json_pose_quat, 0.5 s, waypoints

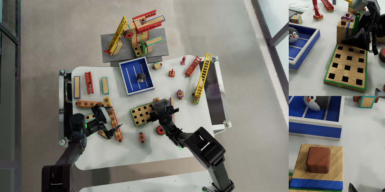R 439 -85 38, 86 17 -48, 20 -98 1, 53. L 387 129 133, 38 -86 -34, -91 -40 1, 93. Camera 150 25 1200, 29 -4 -96, -13 -99 0
{"right": {"position": [0.439, -0.085, 0.038], "rotation": [0.046, -0.857, -0.087, -0.506], "gripper": 0.053}, "left": {"position": [0.387, 0.129, 0.133], "rotation": [0.316, 0.688, -0.445, 0.478], "gripper": 0.093}}

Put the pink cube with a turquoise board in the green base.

{"right": {"position": [0.417, -0.088, 0.059], "rotation": [0.051, -0.849, -0.082, -0.520]}, "left": {"position": [0.402, 0.144, 0.127], "rotation": [0.290, 0.701, -0.456, 0.465]}}
